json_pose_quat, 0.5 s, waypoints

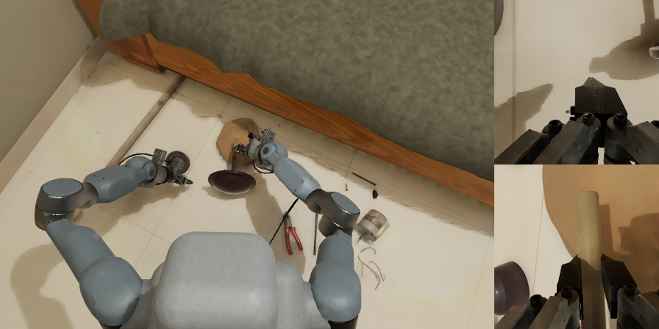R 601 23 72, 36 52 -77, -12 -79 -59, 15. L 453 200 63, 10 -47 -87, -32 -85 42, 0. Camera 33 -37 1484, 33 0 -94, 2 -100 0
{"right": {"position": [0.601, 0.023, 0.072], "rotation": [0.298, -0.934, 0.116, -0.157], "gripper": 0.015}, "left": {"position": [0.453, 0.200, 0.063], "rotation": [0.234, 0.957, -0.146, 0.090], "gripper": 0.000}}

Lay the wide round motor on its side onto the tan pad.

{"right": {"position": [0.616, 0.014, 0.038], "rotation": [0.270, -0.935, 0.174, -0.148], "gripper": 0.000}, "left": {"position": [0.371, 0.243, 0.082], "rotation": [0.148, 0.965, -0.089, 0.198]}}
